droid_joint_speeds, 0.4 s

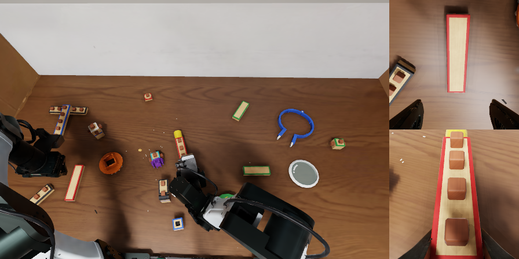R joints 59 116 42 37 34 24, 312 59 16, 82 25 -51, 28 -96 -1, 31. L joints 39 101 81 -70 1 39, 247 457 122, 0 0 -100, 3 -100 0, 53. Camera 54 4 754, 49 3 -87, 3 -100 -2

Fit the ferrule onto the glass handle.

[0.00, 0.00, -0.01, 0.01, 0.00, 0.00, 0.37, 0.00, 0.00, 0.00, 0.00, 0.00, 0.00, 0.39]
